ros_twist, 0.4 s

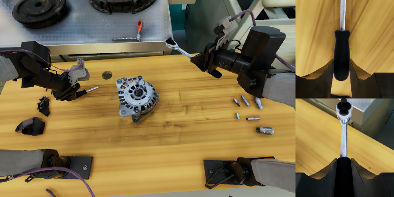R 395 -181 141, 70 64 -32, 66 -75 -6, 24. L 282 329 35, 21 -28 -94, -87 -49 -5, 25. Camera 43 -16 541, 41 3 -91, 3 -100 -3

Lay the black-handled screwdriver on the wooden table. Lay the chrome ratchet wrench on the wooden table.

right_twist: {linear: {x: -0.065, y: -0.030, z: -0.089}, angular: {x: 0.00, y: 0.01, z: 0.26}}
right_gripper: {position: 0.000}
left_twist: {linear: {x: -0.003, y: 0.000, z: -0.031}, angular: {x: 0.00, y: 0.00, z: 0.00}}
left_gripper: {position: 0.000}
